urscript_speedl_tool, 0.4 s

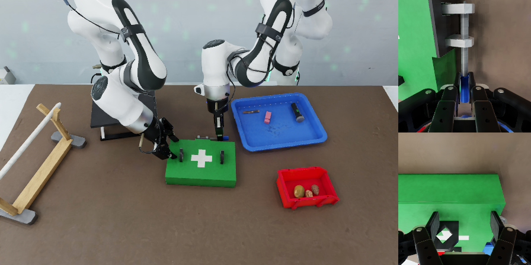R -78 785 513, 53 85 -3, 6 0 100, 69. L 86 808 583, 11 92 -38, 7 38 92, 13. Camera 847, 1 80 60, 100 -1 0

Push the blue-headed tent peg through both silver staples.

speedl(in_tool([0.000, 0.000, 0.000, 0.00, 0.00, 0.00]), a=5) # right
rq_move(51) # right
speedl(in_tool([0.011, 0.001, 0.000, 0.00, 0.03, 0.00]), a=5) # left
rq_move(255) # left
